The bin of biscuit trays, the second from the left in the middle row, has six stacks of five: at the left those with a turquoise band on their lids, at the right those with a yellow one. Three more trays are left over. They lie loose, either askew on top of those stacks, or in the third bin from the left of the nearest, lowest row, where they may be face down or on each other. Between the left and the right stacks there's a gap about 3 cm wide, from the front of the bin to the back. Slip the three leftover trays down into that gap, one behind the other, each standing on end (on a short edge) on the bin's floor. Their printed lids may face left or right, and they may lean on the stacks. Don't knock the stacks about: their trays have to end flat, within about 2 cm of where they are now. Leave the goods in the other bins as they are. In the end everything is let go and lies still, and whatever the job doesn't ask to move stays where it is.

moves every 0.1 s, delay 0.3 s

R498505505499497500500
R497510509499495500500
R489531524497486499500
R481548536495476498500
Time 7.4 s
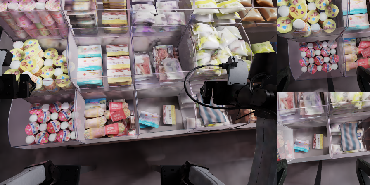C566 R574619304502586550600499498099 L413622306498588547600499506098

R471566538493467498500
R466574535493463498500
R461576525494461499500
R458577518495460499500
R456578508496460500500
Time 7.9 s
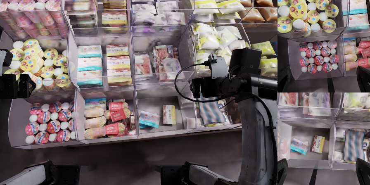C566 R570637316494589545598498518099 L413622306498588547600499506098

R456579501497460501500
R457578492497462502500
R458577487498463502500
R459575481499465503500
R460575477500466504500
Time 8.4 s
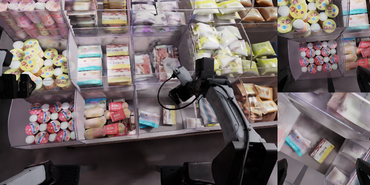C566 R556671324477592533580499560099 L413622306498588547600499506098

R462573470500468504500
R463571465499470504500
R469560462497475504500
R475549462496480504500
R482537470497486504500
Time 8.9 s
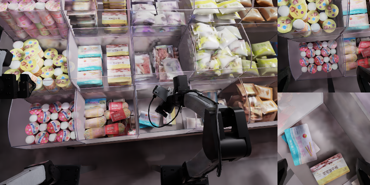C566 R542703318464591521549499587099 L413622306498588547600499506098

R484531478497489504500
R488522486498493503500
R490514490498495503500
R492506494499496503500
R493503496500497503500
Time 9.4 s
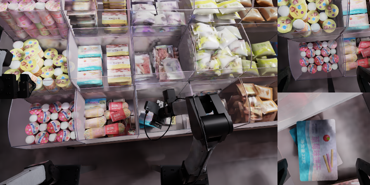C566 R535723307460591510532504595099 L413622306498588547600499506098

R493501497500497502500
R494501496500497502500
R494501495499497502500
R494501495499497502500
R495501495499497502500
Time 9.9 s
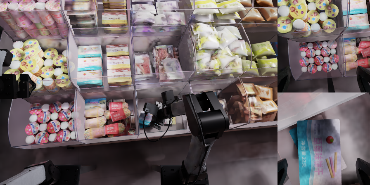C566 R534725306459591509531504595099 L413622306498588547600499506098

R497501497
R498501498
hold
hold
hold
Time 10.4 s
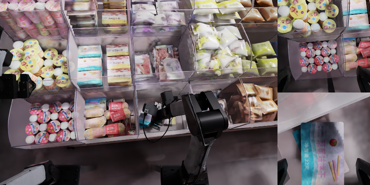C566 R533725305457590508528505596099 L413622306498588547600499506098

hold
R500503500
R500506500
R500506501
R501506502
R501506504501501501500
R502506504
R501506504
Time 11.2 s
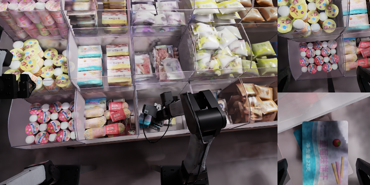C566 R533727304457590506528507596099 L413622306498588547600499506098

R500506505
R500505505
R500506505
R498506506
R498505505
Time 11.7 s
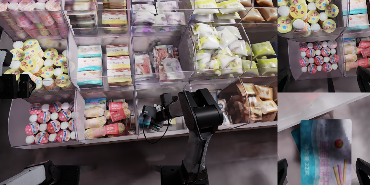C566 R533730304456590506527507596099 L413622306498588547600499506098

R497505506501501501500
R497505507
R497505507
R497502508
R498499510
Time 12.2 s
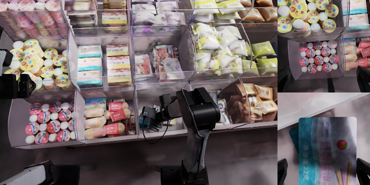C566 R532733303456590506527507596099 L413622306498588547600499506098

R498498510
R498498510
R498498510
R498498508
R499499505501501500470
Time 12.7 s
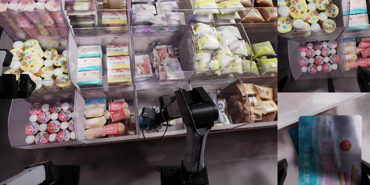C566 R532735303456590505527507596099 L413622306498588547600499506098

R500499502500500500470
R500500501500500500486
hold
hold
hold
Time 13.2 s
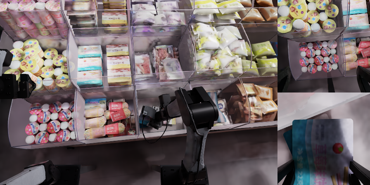C566 R532734305456589507528506596073 L413622306498588547600499506098

R501498500500500500506 L505500504501500499470
R501496500 L509501509501501497470
R502488500 L526502522502501491486
R503480500 L543504536503502486500
R511471513504503498500 L561504542503503480500
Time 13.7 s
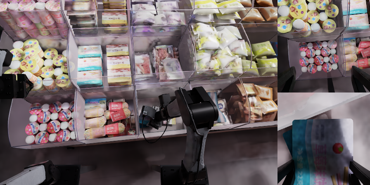C566 R532734305456589507528506596073 L413622306498588547600499506076

R518466528509506497500 L569502540502502477500
R529455536509511496500 L575500533501502476500
R538447541508517495500 L578497529500501475500
R528429536505518501500 L577495521498501476500
R515417529502519507500 L576496516496501477500
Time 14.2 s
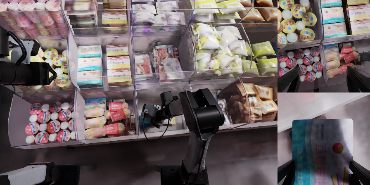C566 R534727306457590507530507595072 L433626319516587547598483499069

R494412522501515514500 L557495510496500482500
R478412519502512520500 L539493506497500486500
R459418513500506523500 L521489504500499491500
R447423507499502525500 L512487505502499494500
R434429502497497527500 L509487504503500495500
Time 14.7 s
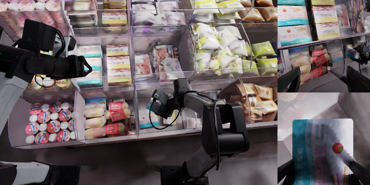C566 R540701314455588513549512587072 L461629325537584540592460497069

R428433496495495527500 L507487505503500496500
R426435496494494527500 L506488505503501497500
R426435496494494526500 L506488504503501497500
R429435502493495525500 L505491503503501498500
R431436508493496524500 L504496502
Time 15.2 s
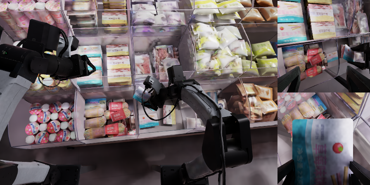C566 R518676316431572509541529586072 L463629326540583540590456500069

R436441510492497522500 L502498501
R440445508490497519500
R457459504490498514500
R473470502491498509500
R489484500493500505500
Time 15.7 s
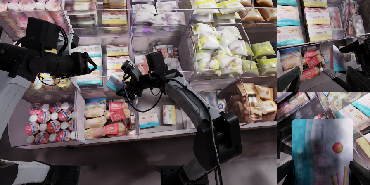C566 R488652320412547501522541589072 L465627327542581541589454498069

R495490501496500503500
R498494500
R498495500
R498495501
R498495501
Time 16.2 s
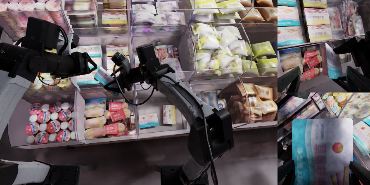C566 R479644321408538496517550585072 L465627327542581542589454498069

R499495501
R499496501
R499497501
hold
hold
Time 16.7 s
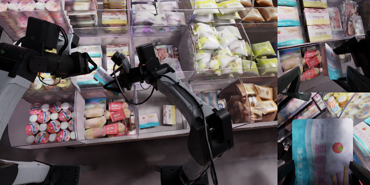C566 R479643321407537495516551584072 L465627327542581542589454498069

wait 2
L500501500499499499500
L502503501499499497500
L503511501495494487495
L505520499490489477495
L506530492483485470493
L506530490480483465495
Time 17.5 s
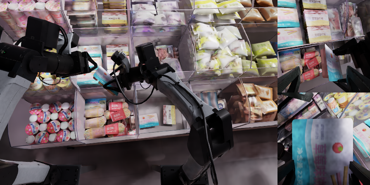C566 R478642321407537495516550585072 L466626328544579544588452498067

L515525489484489474493
L522522487487494483495
L519516489491498491493
L513513489493499495495
L504509492495499498493
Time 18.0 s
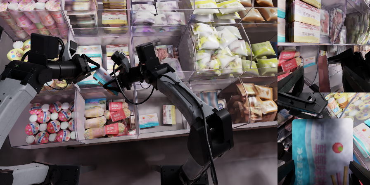C566 R478642321407537495516550585072 L470635331560566544567428518056

L501508492496500499495
L500508493497500500492
L499508493497500500494
L499508493497500500489
L499508493497500500491
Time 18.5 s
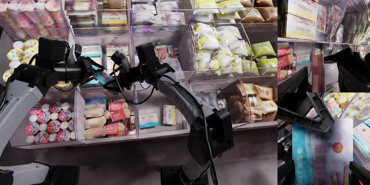C566 R478642321407537495516550585072 L474637330563565542562425522045

L499506494498500500474
L499502496499501500478
L500499497500501500490
L500499498500501499493
R501500500500500500526 L500499498500501499493
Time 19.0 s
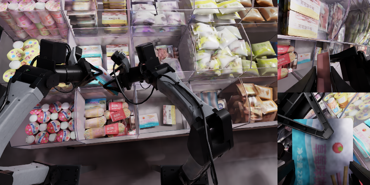C566 R478642321407537495516550585072 L474639329563566541562426524019

R501500500500500500526 L500499498500501499493
R501500500500500500514
hold
R504499501
R506497501
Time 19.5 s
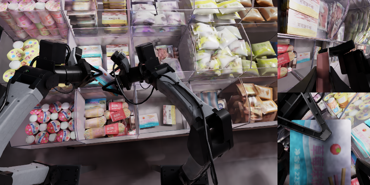C566 R478642321407537495516550585097 L474638328564566540562425524018

R516490503
R525484505
R542495510501507495500
R552508512500513491500
R556527505498517485500 L500500506502499503490
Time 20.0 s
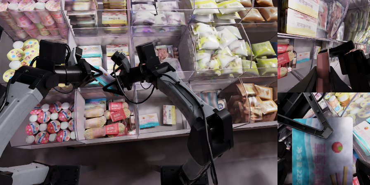C566 R480642320408538493516553583098 L474638328564565540562425523018

R558541498495519481500 L499499512504499504490
R556555491493519477500 L497494536511497511490
R555563488491520476500 L496490558517496517490
R554567485491520475500 L495491577522495525504
R554567485491520475500 L492495584524494530500
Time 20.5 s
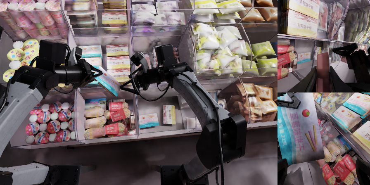C566 R499649323414550506537555575098 L474638329563566541563426522017

R552563485492519476500 L489504587523493535490
R550559485492518477500 L486510587522492538490
R549556486493518477500 L483519585520491541504
R549554486494518478500 L481524582519490543500
R554560487495521476500 L478527570515489540490
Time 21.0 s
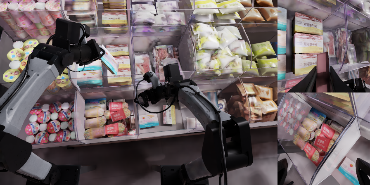C566 R517676317433573514566549557098 L474638356541569559582444508017

R559566486495524475500 L476527559512489536490
R567572486495529473500 L479517541509490526504
R574576484495532471500 L483506527507492517500
R578572481497534471500 L489496516506495510490
R579566478499535472500 L495492513506496506490
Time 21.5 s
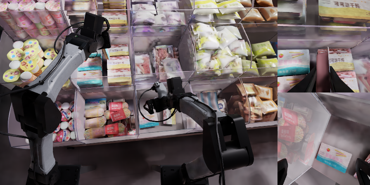C566 R533697316458587525587531540098 L470652383505569572599485508017

R568556477498530476500 L497494511505497504504
R556548477497525481500 L499496510504497502500
R538533481497517486500 L500497509503497502490
R526522483496511491500 L500497509503498501490
R517511485496507494500 L500500506502498501504
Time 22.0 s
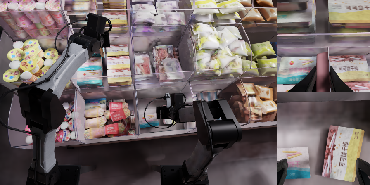C566 R555723315494592538600504506098 L466653386495566575599495511017

R514506487497506495500 L500503503
R512503488498505496500 L500502502501499501490
R511503488498504496500
R511503488498504496500 L500499501500500500504
R511504487497504496500
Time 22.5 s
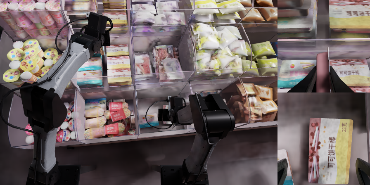C566 R561729313503593536600498498098 L466652388493564576599496512017

R509503489498504497500 L500500500500500499490
R506502493498503498500 L499502499
R503501496 L499503498499500500504
L499503498
L499502498499500500490
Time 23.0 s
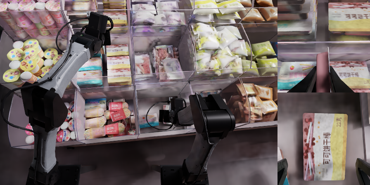C566 R563730311506593535600495495098 L466652389493563577599496513017

L499502498
L500502498499500500504
L500502498
L500502499499500500490
L500502499
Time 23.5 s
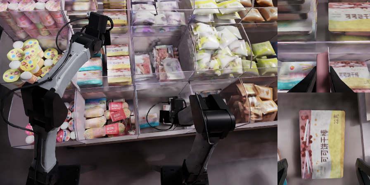C566 R563730310508594534600494493098 L466652389493563577599496513017

L500501499500500500504
hold
L500501500500500500490
L500498501
L500497501501500499504
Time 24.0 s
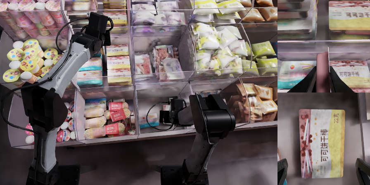C566 R563730310508594534600494493098 L466652389492564576599497513017

L500497501
L500498500501500499490
L501498500
L500499499500500500504
L500497500
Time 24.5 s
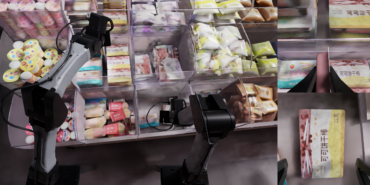C566 R563730310508594534600494493098 L466653389492564576599497513017

L500497500500500500490
L499500500
L499503500500500500504
L499505500
L499508500500499500490
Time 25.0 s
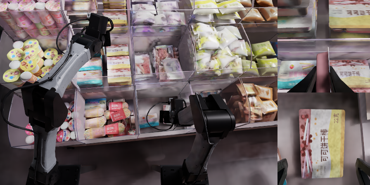C566 R563730310508594534600494493098 L466653389492564576599497513017

L500508500
L500507500500499500504
R500502501 L499508499
R501503501 L499509500500500501490
R501505500 L498509499
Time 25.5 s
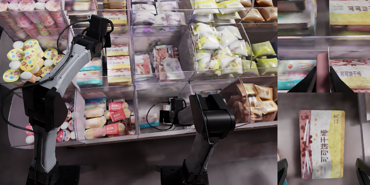C566 R563730310508594534600494493098 L466655389492564576599497513017

R501507500 L499507500500500501504
R501508500 L499507500
R501507500 L499506500500499500490
R501506500501500500500 L499508499
R501507500 L499510500500500501504
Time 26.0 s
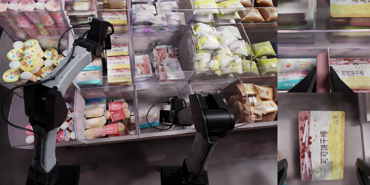C566 R564731310508594534600494493098 L466659389492564576599497513017

R501507499 L498510500
R502508497 L498510500500500501490
R501508499 L499510500
R501507500 L499509499499500501504
R501508500 L499509499
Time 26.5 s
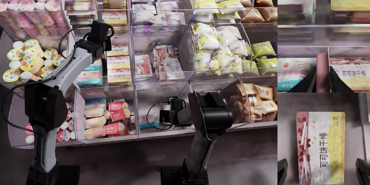C566 R564732311508593535600494492098 L466661389492564576599496513017

R501507500 L500510500500500501490
R500507499 L500512500
R500507499 L499513499499500501504
R500508500 L498514499
R500508500 L499513500499500501490
